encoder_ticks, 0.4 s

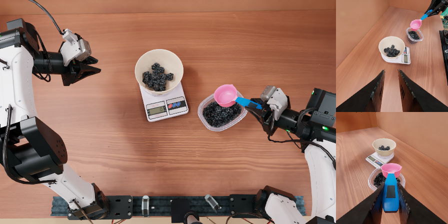R joints -19 67 40 -32 -54 -57, 282 -208 188, 56 66 -50, 78 -62 5, 26. L joints 18 111 103 -83 52 91, 387 243 245, 25 -75 -62, -95 -32 0, 30. Camera 28 24 902, 31 2 -95, -1 -100 -2
1834,2813,2506,1679,1432,1404,26,2256,3313,3221,1106,2640,3079,30

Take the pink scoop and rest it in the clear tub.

1757,2870,2338,1837,1341,1359,0,2256,3313,3221,1106,2640,3079,30
